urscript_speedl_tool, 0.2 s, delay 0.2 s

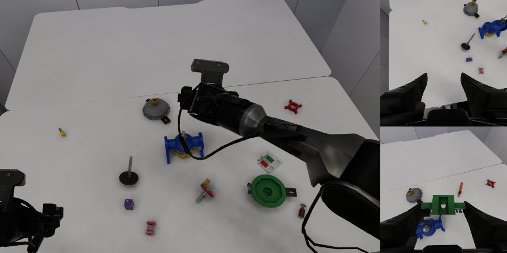R 48 508 474, 6 69 72, 99 4 -12, 84. L -295 514 177, 1 87 50, 100 0 -1, 72. Camera 688, 0 80 60, 100 0 0

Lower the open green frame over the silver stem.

speedl(in_tool([-0.029, -0.040, -0.013, 0.07, -0.04, -0.14]), a=5) # right
rq_move(144) # right
speedl(in_tool([0.000, 0.000, 0.000, 0.00, 0.00, 0.00]), a=5) # left
rq_move(69) # left
